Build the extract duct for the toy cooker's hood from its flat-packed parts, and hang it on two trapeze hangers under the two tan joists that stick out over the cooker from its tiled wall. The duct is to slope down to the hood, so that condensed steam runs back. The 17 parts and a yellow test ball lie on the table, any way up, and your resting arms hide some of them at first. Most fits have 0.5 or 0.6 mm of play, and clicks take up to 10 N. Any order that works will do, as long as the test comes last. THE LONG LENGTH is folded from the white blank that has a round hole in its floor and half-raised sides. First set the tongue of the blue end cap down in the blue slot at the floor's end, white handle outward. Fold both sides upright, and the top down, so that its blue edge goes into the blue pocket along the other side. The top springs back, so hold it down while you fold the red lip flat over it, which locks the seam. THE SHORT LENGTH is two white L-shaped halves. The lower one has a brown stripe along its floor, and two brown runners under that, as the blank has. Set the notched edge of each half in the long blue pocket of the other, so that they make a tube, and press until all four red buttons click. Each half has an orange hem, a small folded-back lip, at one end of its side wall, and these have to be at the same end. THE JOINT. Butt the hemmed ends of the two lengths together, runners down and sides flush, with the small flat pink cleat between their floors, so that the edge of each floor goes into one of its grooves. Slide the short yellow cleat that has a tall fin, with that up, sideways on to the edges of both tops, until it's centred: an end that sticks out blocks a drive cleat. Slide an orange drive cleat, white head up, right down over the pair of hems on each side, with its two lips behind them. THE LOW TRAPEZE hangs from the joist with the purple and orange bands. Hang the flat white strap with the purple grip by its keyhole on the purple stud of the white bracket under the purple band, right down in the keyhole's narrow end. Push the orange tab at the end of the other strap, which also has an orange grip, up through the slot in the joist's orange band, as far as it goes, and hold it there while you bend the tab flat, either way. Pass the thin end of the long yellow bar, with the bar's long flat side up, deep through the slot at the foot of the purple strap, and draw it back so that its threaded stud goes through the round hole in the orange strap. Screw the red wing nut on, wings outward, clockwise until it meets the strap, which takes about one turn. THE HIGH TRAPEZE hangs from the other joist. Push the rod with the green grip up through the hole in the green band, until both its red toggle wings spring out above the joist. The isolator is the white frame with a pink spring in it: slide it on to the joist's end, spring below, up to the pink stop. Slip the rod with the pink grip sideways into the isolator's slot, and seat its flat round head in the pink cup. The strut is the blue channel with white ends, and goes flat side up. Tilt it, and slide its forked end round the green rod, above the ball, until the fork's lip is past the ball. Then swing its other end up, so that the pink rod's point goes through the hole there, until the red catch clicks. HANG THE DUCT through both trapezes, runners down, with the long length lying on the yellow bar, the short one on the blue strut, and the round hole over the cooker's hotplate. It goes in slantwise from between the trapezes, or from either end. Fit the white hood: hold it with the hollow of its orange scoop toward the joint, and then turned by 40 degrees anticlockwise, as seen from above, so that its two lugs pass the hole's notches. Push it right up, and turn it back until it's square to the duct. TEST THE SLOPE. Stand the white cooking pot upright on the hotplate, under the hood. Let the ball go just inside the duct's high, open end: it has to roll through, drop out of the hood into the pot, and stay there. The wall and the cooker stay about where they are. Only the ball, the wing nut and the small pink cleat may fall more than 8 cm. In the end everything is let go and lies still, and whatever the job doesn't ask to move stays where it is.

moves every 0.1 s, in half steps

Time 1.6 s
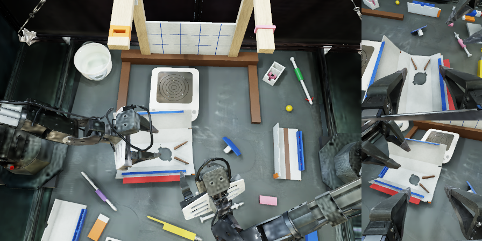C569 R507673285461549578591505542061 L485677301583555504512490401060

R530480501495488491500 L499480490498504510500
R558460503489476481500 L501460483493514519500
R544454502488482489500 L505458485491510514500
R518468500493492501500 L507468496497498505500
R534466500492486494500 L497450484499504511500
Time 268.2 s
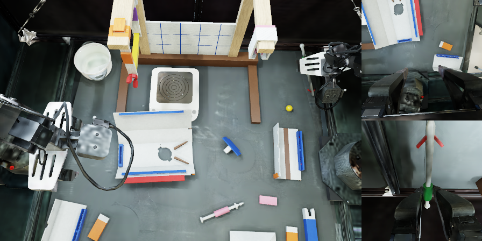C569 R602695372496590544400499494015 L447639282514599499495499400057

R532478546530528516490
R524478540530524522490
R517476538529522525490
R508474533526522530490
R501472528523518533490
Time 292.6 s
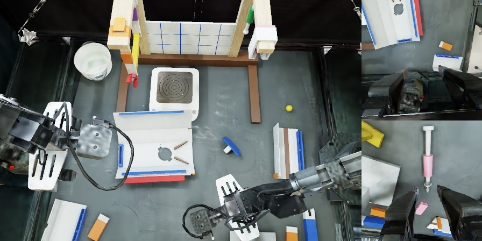C569 R534697261504600501465501594033 L447639282514599499495499400057

R486482496498498507500
R490486498
R493488498
R496490498
R497494500
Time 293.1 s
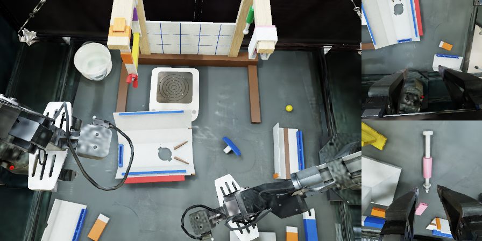C569 R533696261502600500464501593033 L447639282514599499495499400057

hold
hold
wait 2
R493512501
R486524499
R490524501
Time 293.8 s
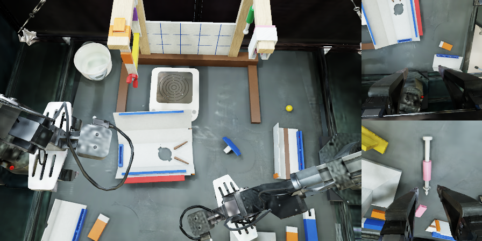C569 R531696260500600500464500593033 L447639282514599499495499400057

R493532504
R493534504
R493536504
R495528504
R500526506
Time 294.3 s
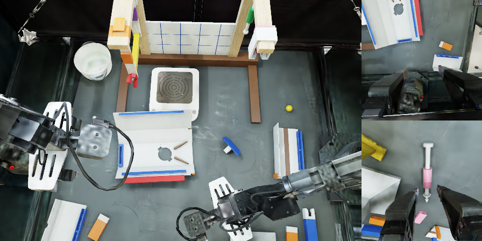C569 R529700260500600500463500593033 L447639282514599499495499400057

R500526506
R502532506
R504532507
R505532509
R508526509502500493500
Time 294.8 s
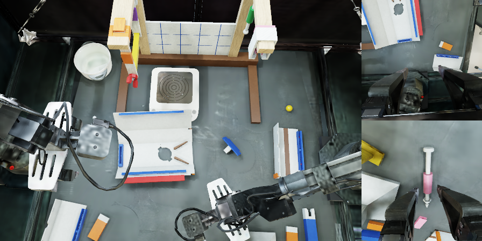C569 R528702259499600499463500593033 L447639282514599499495499400057

R508520506500500494500
R509518508500502494500
R508518509500504494500
R509518508500502494500
R508516509500502494500
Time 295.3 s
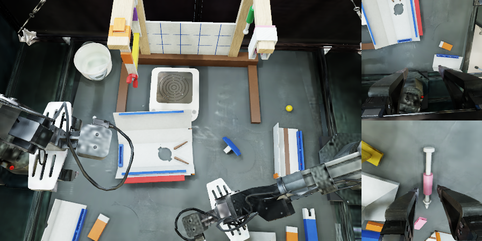C569 R528704260500600499462501593033 L447639282514599499495499400057

R507514508
R507510505
R505504503
R506504500
R506504500
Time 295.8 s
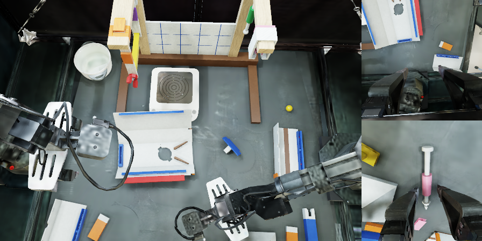C569 R529705260501600499463501593033 L447639282514599499495499400057

R504502502
hold
hold
hold
R500500500500502500473
R502500499500502500473
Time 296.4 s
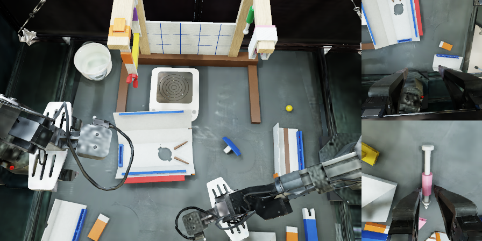C569 R529705260502600500463501593018 L447639282514599499495499400057

R500500500500502500486
R500500500500500500492
R500500500500500500492
R500500500500500500492
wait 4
R500474503
R501448504
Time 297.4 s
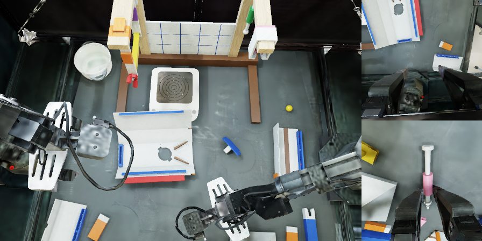C569 R530705260502600500463501593015 L447639282514599499495499400057

R499434517506510510490
R493430525513518524490
R495436534518524530490
R499444538519524531490
R500446537519522531490
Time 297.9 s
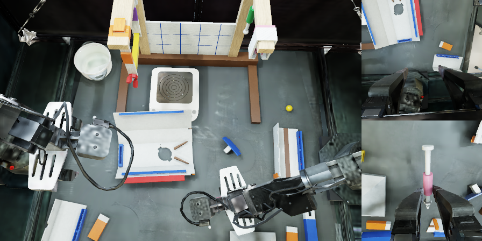C569 R531693268490599512481486597015 L447639282514599499495499400057

R502448538522522531490
R500448540522524531490
R501448541522522531490
R501448541522522531490
R503448543522522531490
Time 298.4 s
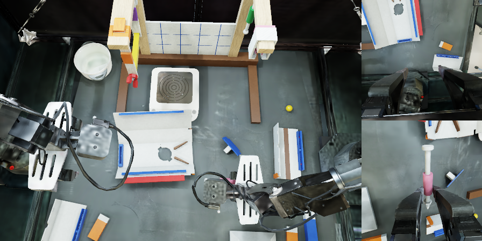C569 R532684279473591532507469595015 L447639282514599499495499400057

R504450541522522531490
R503448540522524531490
R504450541522524528490
R503448543523524530490
R503448543523524530490
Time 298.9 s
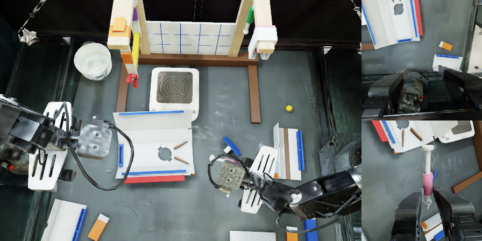C569 R533674288464577552535459585015 L447639282514599499495499400057

R504450544523524530490
R504448544525524529490
R504448544525524529490
R503448543523524530490
R506448543523526530490
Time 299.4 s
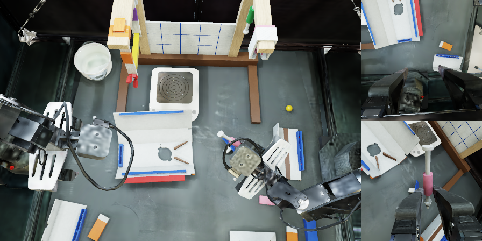C569 R535665299463559571560457567015 L447639282514599499495499400057

R506446543523524530490
R506448543525524529490
R506450543525526529490
R504450544525528529490
R503452546525526529490
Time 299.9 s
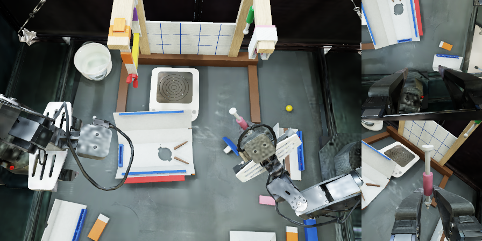C569 R537656308469539586581463546015 L447639282514599499495499400057

R503450546525528529490
R503448546525528529490
R503446546525528531490
R501446544525528531490
R501446544525528531490
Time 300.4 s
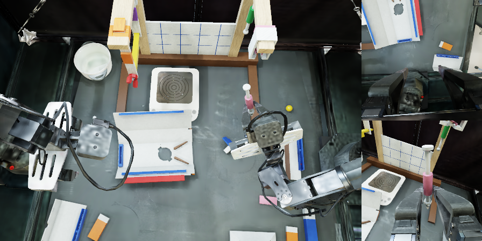C569 R540647318483519597595476522015 L447639282514599499495499400057

R501446544523528530490
R501448544523528530490
R503446543525528531490
R501446541525528531490
R498462525518518521490
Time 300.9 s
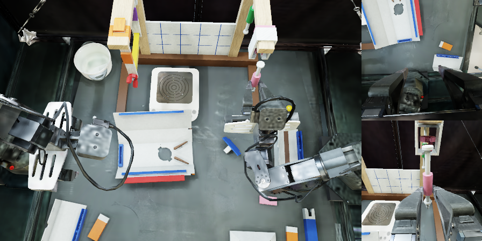C569 R542638328502503600600494498015 L447639282514599499495499400057

R496476511511508509490
R493484501507502505490
R492488497504500505490
R492488497
R492490497
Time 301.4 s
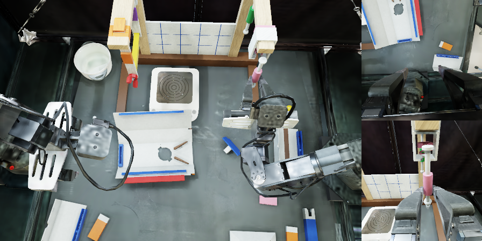C569 R542637329504500600600497496015 L447639282514599499495499400057

R494492500
R496494498
R496496498
R499498498
hold
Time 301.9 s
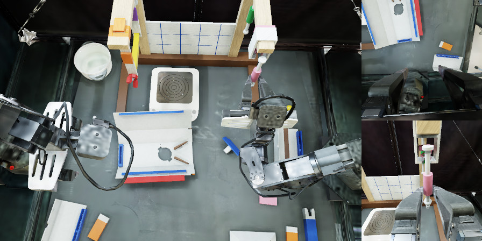C569 R541636329504499600600498496015 L447639282514599499495499400057

hold
R501498504
R501498510498498501490
R501498513496498501490
R502496514494500502490
R504492517495500504490
R506492516494500505490
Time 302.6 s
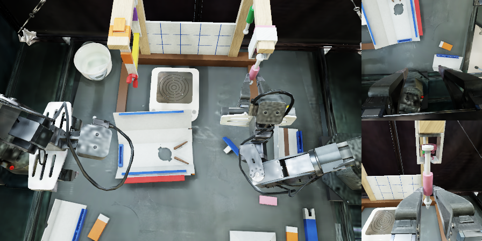C569 R540636330503501600600499497015 L447639282514599499495499400057

R506492513
R507494508
R505494506
R507494505
R507494508
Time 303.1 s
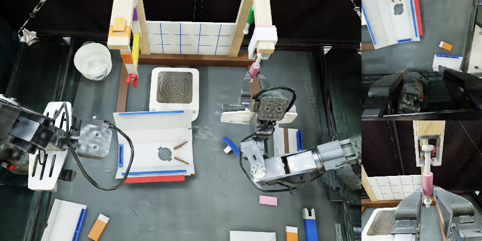C569 R540635331503502600600500497015 L447639282514599499495499400057

R505498512
R503498513
R503498513
R503498513
R503498513
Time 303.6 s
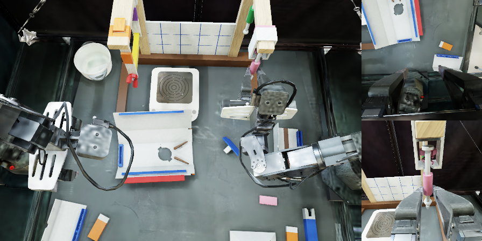C569 R541635334503503600600501497015 L447639282514599499495499400057

R505500515
R503500513
R503502513
R505502515
R503500513
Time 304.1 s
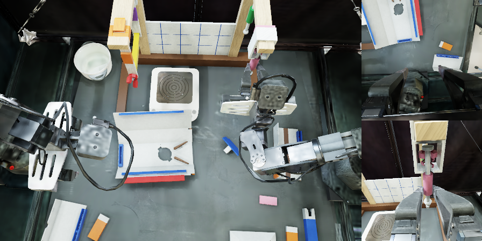C569 R541635336503504600600502497015 L447639282514599499495499400057

R502500511
R501502507
R503504503
R503502503
R503502503
R503502503
R503502503
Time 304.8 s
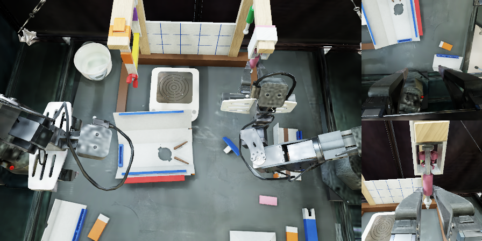C569 R541635337503503600600501497015 L447639282514599499495499400057

R503502503
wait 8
R501504502
R501508502
R500510500
R501514502
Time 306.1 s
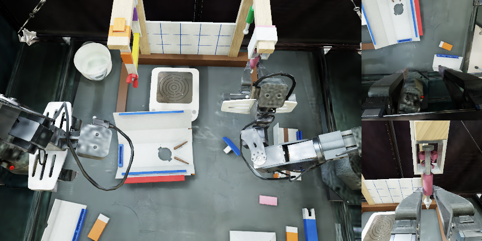C569 R541635337502503600600500498015 L447639282514599499495499400057

R501512502
R501512502
R500510500
R500508500
R500510500
R500510500
R500508500
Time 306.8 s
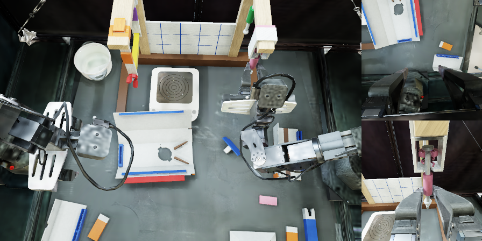C569 R541636337502503600600501498015 L447639282514599499495499400057

R500506500
hold
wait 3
R500500500500500500514
R500500500500500500514
R499500498502498499510
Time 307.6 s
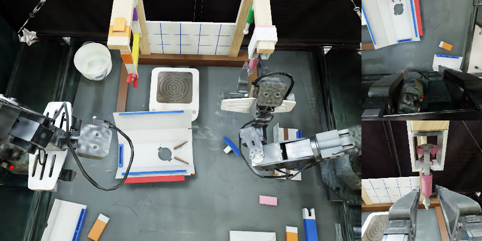C569 R542637338504503600600500496027 L447639282514599499495499400057

R496498493
R495494491
R492494491
R496496493
R497496497
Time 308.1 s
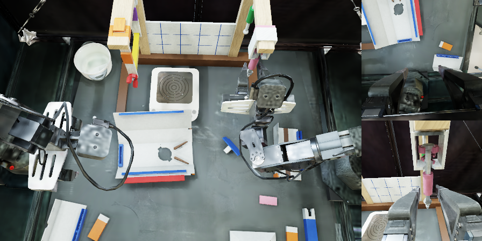C569 R541637338503503600600499497027 L447639282514599499495499400057

hold
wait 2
R499498472
R498496443
R507508425490500501500
R514520422483500502500
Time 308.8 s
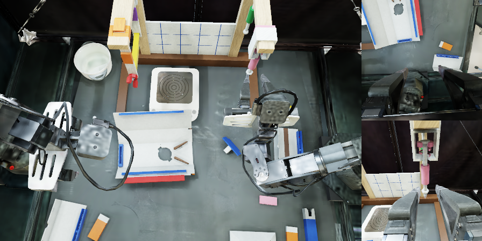C569 R542638328502505600600498498027 L447639282514599499495499400057

R510516451486502502500
R520520456480502504507
R533530456470504505507
R533530453470502505500
R535536449469500503506
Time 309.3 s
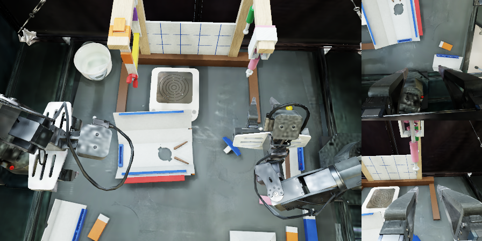C569 R547644317502522598600499498035 L447639282514599499495499400057

R539544445467502502505
R536542450469502501500
R536542447469500501505
R539546445466500500505
R536542450469500501500
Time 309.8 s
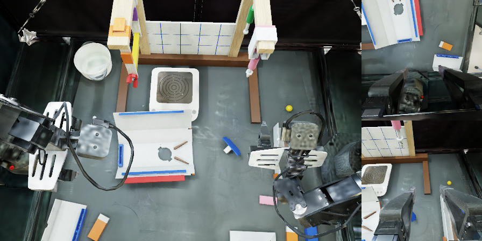C569 R555653306502544590600500498043 L447639282514599499495499400057

R538542449469500501500
R541546443466502500500
R536542447469500501500
R538544446469500501500
R539546442466502500500
